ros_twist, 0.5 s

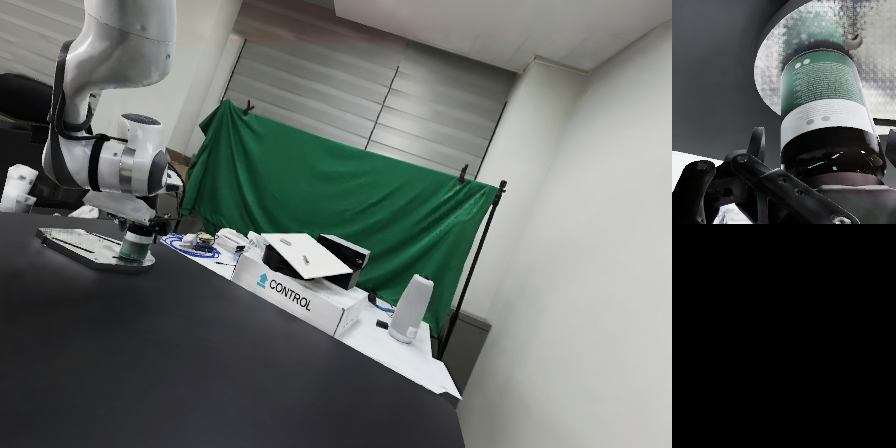R 703 274 84, 46 19 -87, -37 93 0, 84. Camera 81 -367 349, 98 22 -4, 21 -90 37

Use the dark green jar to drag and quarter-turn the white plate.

twist: {linear: {x: 0.002, y: 0.001, z: 0.003}, angular: {x: 0.00, y: -0.01, z: 0.00}}
gripper: {position: 0.044}
